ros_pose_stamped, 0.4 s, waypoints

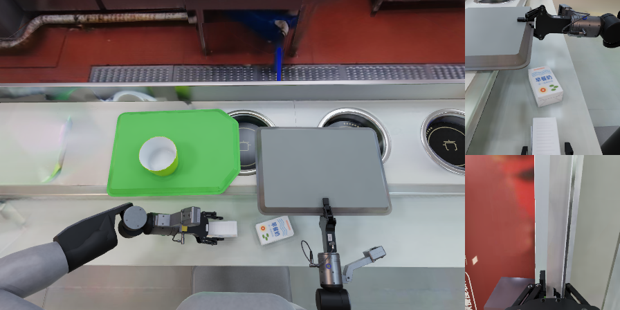R 331 -245 134, 100 -3 6, 6 0 -100, 8. L 277 67 57, 0 -82 -57, -100 0 0, 55. Camera 140 9 949, 39 1 -92, -2 -100 -2
right_pose: {position: {x: 0.3311, y: -0.2448, z: 0.1336}, orientation: {x: -0.476, y: 0.493, z: -0.523, w: 0.507}}
right_gripper: {position: 0.0076}
left_pose: {position: {x: 0.2767, y: 0.0669, z: 0.0574}, orientation: {x: 0.627, y: -0.627, z: 0.327, w: 0.327}}
left_gripper: {position: 0.0550}

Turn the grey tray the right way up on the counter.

right_pose: {position: {x: 0.3311, y: -0.2435, z: 0.1557}, orientation: {x: -0.461, y: 0.469, z: -0.544, w: 0.521}}
right_gripper: {position: 0.0000}
left_pose: {position: {x: 0.2752, y: 0.0833, z: 0.0759}, orientation: {x: 0.628, y: -0.626, z: 0.325, w: 0.329}}
left_gripper: {position: 0.0562}
